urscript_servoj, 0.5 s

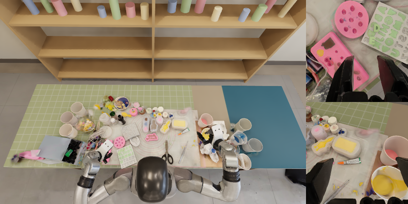R joints 39 -80 -78 -18 85 67 29, 232 -279 210, 73 31 -61, 35 -93 -5, 81. L joints 54 67 74 -47 -42 60 -63, 130 252 98, 33 -30 -90, -68 -73 -1, 28. Camera -11 6 1024, 45 0 -89, 1 -100 1
servoj([0.6794, -1.4044, -1.3599, -0.3058, 1.4838, 1.1639, 0.5040]) # right
rq_move(0) # right
servoj([0.9464, 1.1655, 1.2917, -0.8250, -0.7395, 1.0437, -1.0909]) # left
rq_move(167) # left

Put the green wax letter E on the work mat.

servoj([0.8969, 1.3902, 1.0342, -0.9076, -0.9182, 1.1662, -0.7027]) # left
rq_move(166) # left
